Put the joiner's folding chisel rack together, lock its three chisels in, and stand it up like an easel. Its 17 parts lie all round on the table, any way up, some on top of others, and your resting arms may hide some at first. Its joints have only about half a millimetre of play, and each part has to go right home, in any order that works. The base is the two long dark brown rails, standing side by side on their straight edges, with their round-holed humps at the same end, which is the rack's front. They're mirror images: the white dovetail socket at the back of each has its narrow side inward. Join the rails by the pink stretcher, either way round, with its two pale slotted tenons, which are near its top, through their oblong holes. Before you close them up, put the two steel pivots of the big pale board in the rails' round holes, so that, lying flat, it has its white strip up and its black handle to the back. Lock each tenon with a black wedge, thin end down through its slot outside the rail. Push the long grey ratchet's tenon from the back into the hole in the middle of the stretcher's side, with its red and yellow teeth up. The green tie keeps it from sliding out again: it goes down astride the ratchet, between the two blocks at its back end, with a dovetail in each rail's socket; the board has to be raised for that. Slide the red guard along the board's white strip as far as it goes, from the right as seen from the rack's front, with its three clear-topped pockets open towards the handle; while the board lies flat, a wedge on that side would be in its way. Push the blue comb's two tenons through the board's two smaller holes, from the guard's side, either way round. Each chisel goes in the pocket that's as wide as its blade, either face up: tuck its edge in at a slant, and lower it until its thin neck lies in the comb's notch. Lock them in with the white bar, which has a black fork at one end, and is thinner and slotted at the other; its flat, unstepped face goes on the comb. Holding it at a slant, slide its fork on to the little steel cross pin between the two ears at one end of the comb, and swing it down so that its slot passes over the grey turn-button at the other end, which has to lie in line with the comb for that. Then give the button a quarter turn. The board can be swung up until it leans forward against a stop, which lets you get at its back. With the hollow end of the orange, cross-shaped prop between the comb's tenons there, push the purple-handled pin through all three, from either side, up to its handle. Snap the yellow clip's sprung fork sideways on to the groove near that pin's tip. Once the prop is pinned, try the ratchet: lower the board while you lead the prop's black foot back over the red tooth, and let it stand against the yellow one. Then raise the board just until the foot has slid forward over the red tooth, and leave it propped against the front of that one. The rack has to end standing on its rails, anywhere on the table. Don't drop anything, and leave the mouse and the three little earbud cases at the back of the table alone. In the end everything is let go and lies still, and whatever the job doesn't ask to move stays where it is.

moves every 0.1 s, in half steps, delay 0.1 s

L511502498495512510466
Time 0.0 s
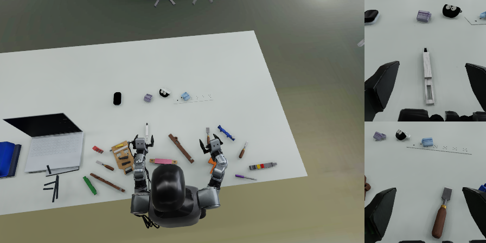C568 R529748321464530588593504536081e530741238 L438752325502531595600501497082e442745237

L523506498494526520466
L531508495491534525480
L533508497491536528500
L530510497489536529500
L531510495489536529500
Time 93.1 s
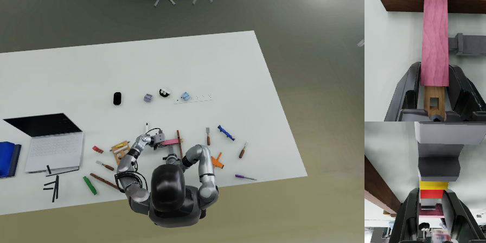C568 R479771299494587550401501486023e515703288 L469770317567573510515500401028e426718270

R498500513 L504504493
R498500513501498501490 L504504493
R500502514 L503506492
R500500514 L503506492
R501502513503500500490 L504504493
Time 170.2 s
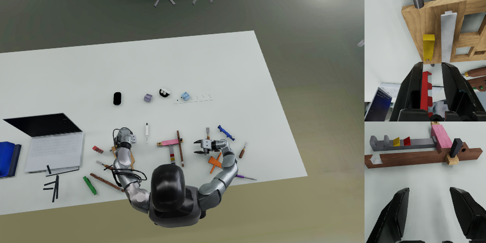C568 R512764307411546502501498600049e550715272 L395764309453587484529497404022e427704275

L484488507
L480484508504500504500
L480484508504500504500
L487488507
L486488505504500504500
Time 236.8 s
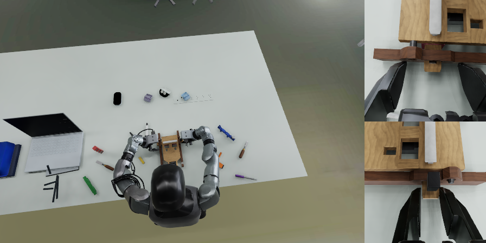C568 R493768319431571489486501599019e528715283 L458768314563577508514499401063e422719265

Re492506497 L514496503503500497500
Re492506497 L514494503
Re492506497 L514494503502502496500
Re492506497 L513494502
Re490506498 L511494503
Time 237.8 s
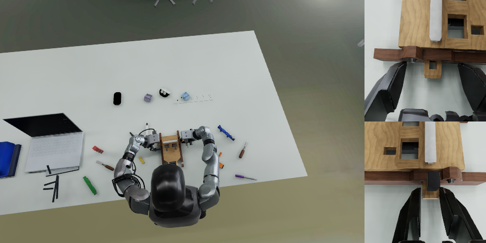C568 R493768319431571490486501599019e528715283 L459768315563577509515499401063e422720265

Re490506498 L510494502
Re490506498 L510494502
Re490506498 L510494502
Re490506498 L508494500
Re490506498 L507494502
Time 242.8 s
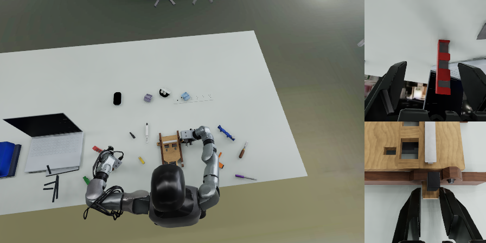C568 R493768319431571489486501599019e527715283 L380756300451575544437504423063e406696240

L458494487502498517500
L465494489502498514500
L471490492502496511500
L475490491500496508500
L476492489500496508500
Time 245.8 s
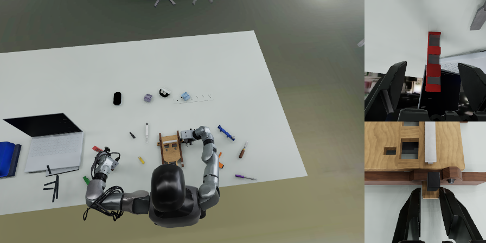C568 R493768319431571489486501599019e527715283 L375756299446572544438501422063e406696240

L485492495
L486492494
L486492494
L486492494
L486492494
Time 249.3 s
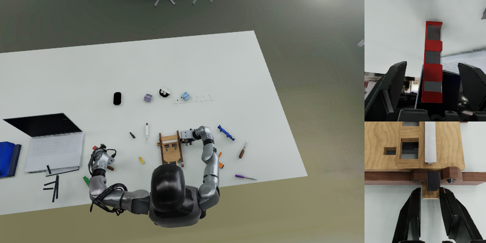C568 R493768319431571489486501599019e527715283 L368758303445572543439501421063e406702245

L499496499
L497496497
L492494497500498503494
L490494495500498503494
L490494495
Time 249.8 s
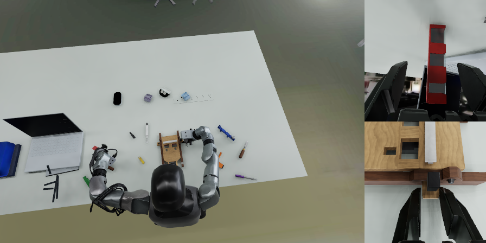C568 R493768319431571489486501599019e527715283 L370758304445572543439501421058e406702245

L489494497
L489494497
L489494497
L492494497501498501460
L492494497501498501460
L492494497501498501460
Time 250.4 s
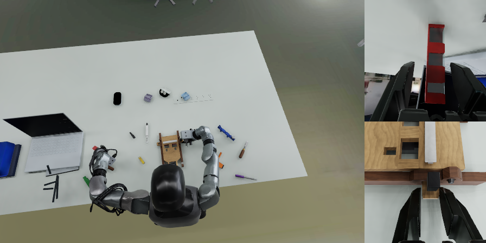C568 R493768319431571489486501599019e527715283 L369758304445572543439501421024e406702245

L492496497500500503475
L492496497500500503480
L492496497500498503480
L493496496500498503480
L493496496
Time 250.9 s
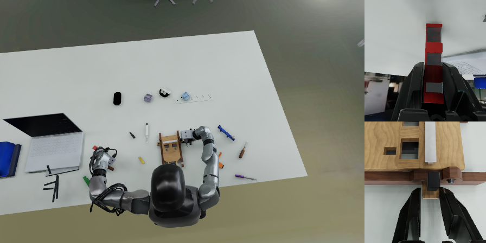C568 R493768319431571489486501599019e527715283 L369758304445572543439501421021e406702245

L493496496
L492496497
L492496497
L492496497
L494496497
L494496497
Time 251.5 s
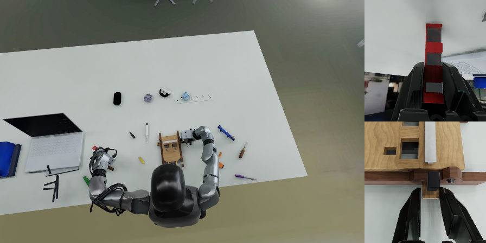C568 R493768319431571489486501599019e527715283 L369758303445571543439501420020e406701244

L494496497
L493496498
L493496498
L494496497
L494496497
L494496497
L493496498
L493496498
L502474496500498500490
L509452495499498496490
L534456498496492481490
L561482506494488467490
L573498508491486459490
L572500506490484457490
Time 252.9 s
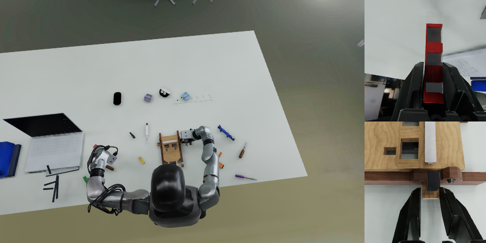C568 R493768319431571489486501599019e527715283 L377751304453580537445506417020e406698244

L575504507490484457490
L573504508490484457490
L572500506490484457490
L573500508491484456490
L575500509491482456490
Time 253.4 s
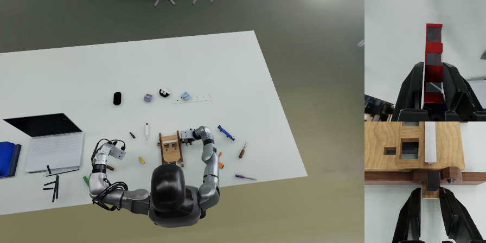C568 R493768319431571489486501599019e527715283 L391752305474593527456513411020e407699248

L573498511491482456490
L575498512491482456490
L573498511490482457490
L573496511490482457490
L575496512491482456490
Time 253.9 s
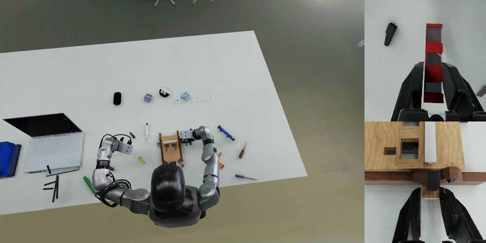C568 R493768319431571489486501599019e527715283 L409753307504599516473516405021e409703253

L575494512491482456490
L575494512491482456490
L576492514491482456490
L576492514491482456490
L576492514491482456490
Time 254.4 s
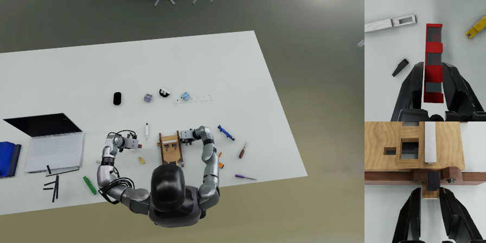C568 R493768319431571489486501599019e527715283 L425753309533594511492514401021e411707257

L576492514491484456490
L575494512491484456490
L573494514490484457490e508508512
L548492510495488472490e504498507
L544496508495490474490
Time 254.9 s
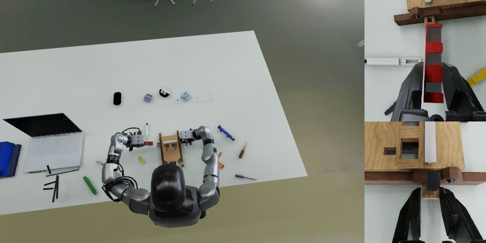C568 R493768319431571489486501599019e527715283 L440752312557581510506508401021e413711259

L545500504494490476490
L548498507494490473490
L534496507498492480490
L525500506500496486490
L517506506500498492490
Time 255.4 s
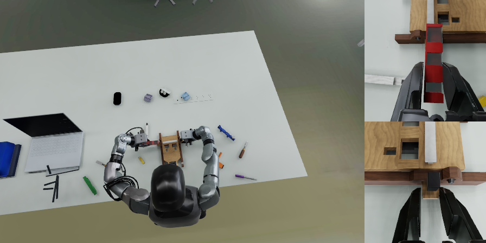C568 R493768319431571489486501599019e527715283 L446753312567574510512503401021e414712260

L517510506500498492490
L513510505500498494490
L511510503
L513510505500500494490
L511512503
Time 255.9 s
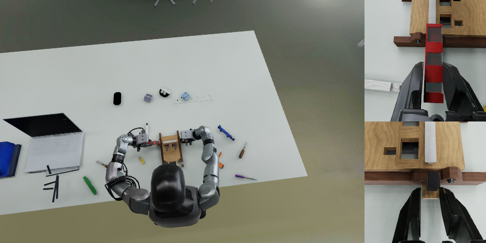C568 R493768319431571489486501599019e527715283 L449756313569571511514502401021e416714261

L508506503
L504502502
L504500502
L504498502
L506498500
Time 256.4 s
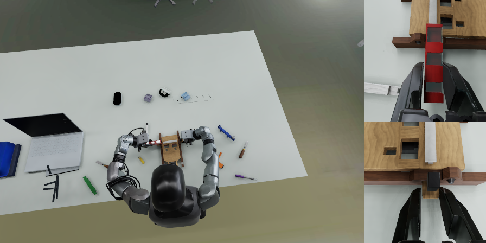C568 R493768319431571489486501599019e527715283 L449757313570570511514501401021e416715261

L506498500
L506498500
hold
hold
L501504501
L500510500500498500490
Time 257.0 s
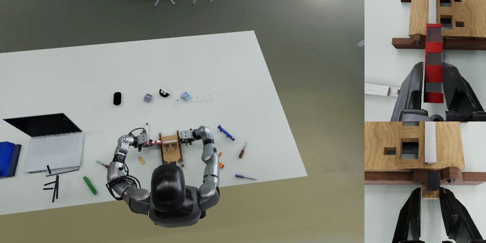C568 R493768319431571489486501599019e527715283 L450758313570570511514501401021e417715261

L497516500
L497512500
L499506501
hold
hold
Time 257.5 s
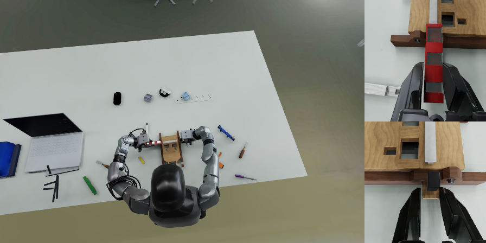C568 R493768319431571489486501599019e527715283 L450759313571570512515501401021e417716261

hold
L500502500501502501490
hold
hold
hold
hold
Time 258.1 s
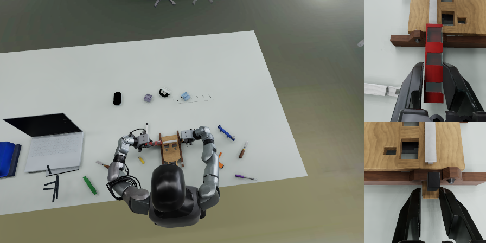C568 R493768319431571489486501599019e527715283 L450760313570570511514502401021e417716261

hold
L504502502
L507504502
L510506502
L510506502
L511504503
L513502502
L511500500
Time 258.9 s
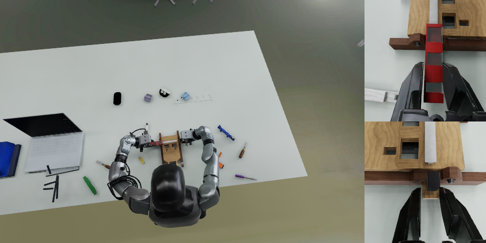C568 R493768319431571489486501599019e527715283 L452761314570570512514502401021e418717262

L514500500
L514502500
L514500500
L508500500
L506500500
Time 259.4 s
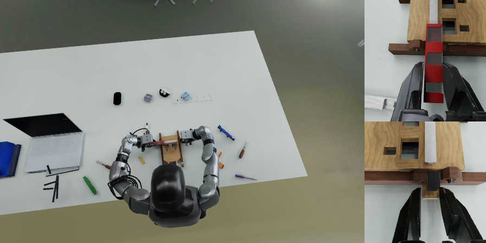C568 R493768319431571489486501599019e527715283 L454761314570570512515502401021e418717262

hold
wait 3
L506502500
L511502500
L514502500
L514502500
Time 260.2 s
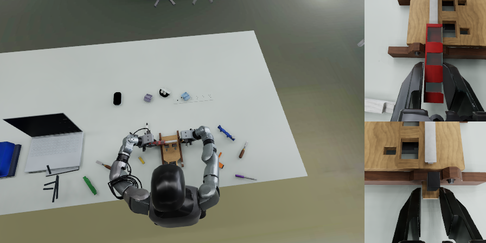C568 R493768319431571489486501599019e527715283 L456761314570570512514502401021e418717263

L514502500
L516502502
L516502502
L516502502497500500490
L517502501
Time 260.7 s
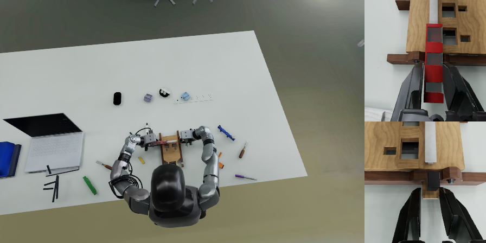C568 R493768319431571489486501599019e527715283 L459761315570570511514502401021e419718264

L521502502
L523502501
L525502501
L525502501
L527502502
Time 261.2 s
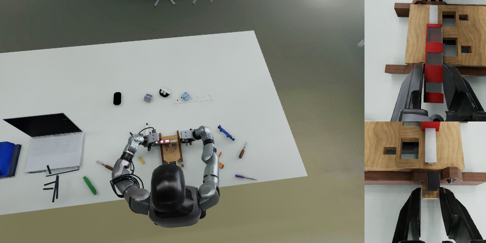C568 R493768319431571489486501599019e527715283 L463761315570570511515501401021e421718265

L527502502
L527502502
L525502501
L525502501
L527502502
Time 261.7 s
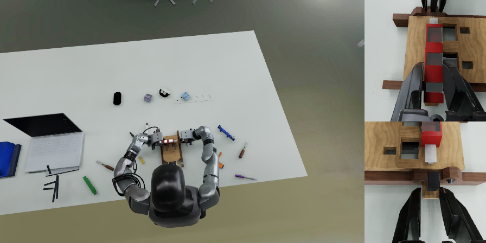C568 R493768319431571489486501599019e527715283 L469761316570570511515501401021e423719267

L527502502
L517502501
L516502499
L516500499
L516500499
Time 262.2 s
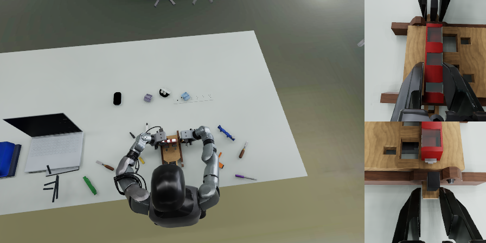C568 R493768319431571489486501599019e527715283 L473761317570570511515501401021e425719268

L514500498
L514500498501502499490
L514498498
L517498498502504496490
L516498496
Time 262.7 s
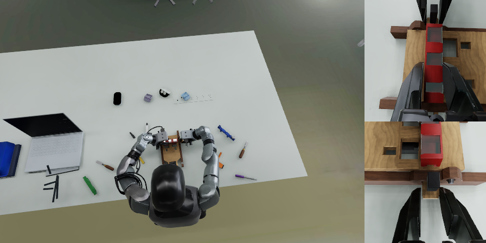C568 R493768319431571489486501599019e527715283 L474761317570571512515501401021e425719268

L511498498
L511498498
L511498498
L511498498
L511498498
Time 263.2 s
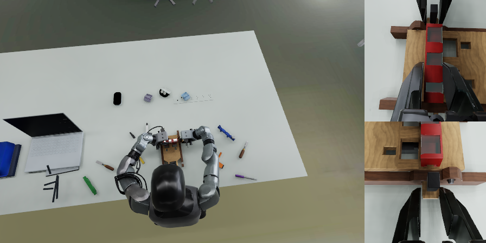C568 R493768319431572489486501599019e527715283 L475761317570570512515502401021e426719269

L511498498
L510498496
L510498496
L510498496
L510498496
L510498496
L510498496
L504500499
L500500500500500500490
L500500500500500500514
L501500499500500500514
L503500500500500500511
R506500503 L496500501
R506500503 L494500503
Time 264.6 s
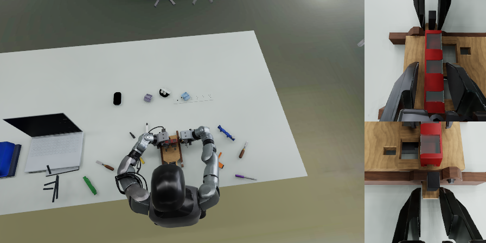C568 R492769319431571489485501599019e527715283 L476761317571570511513502401033e426720269

R506500503 L493500501
R506500503 L493500501
R506500503 L482476501
R506500503 L470454501
R506500503 L456446503504508513500
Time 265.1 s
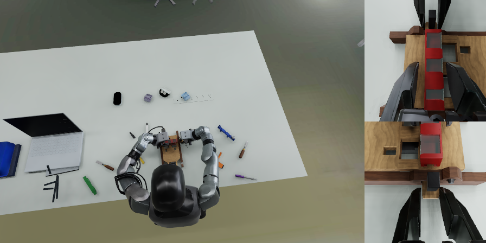C568 R492768319431571489485501599019e527715283 L473758317570571511514502401033e425718269

R506500503 L452452504509516522500
R506500503 L443474507512522533500
R506500503 L439490505513524537500
R506500503 L435496509514524539500
R506500503 L430500511514522539500
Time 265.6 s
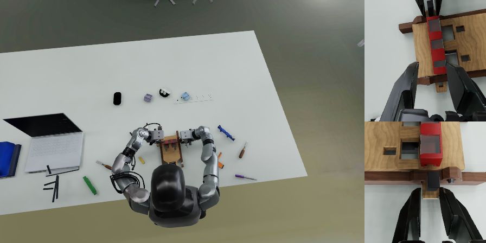C568 R492768319431571488485501599019e527715283 L464751318555583508495512401033e422710270

R506500503 L430502511514524539500
R506500503 L430500511514524541500
R506500503 L429500512514524541500
R504500502 L429500512516522540500
L429500512514522539500
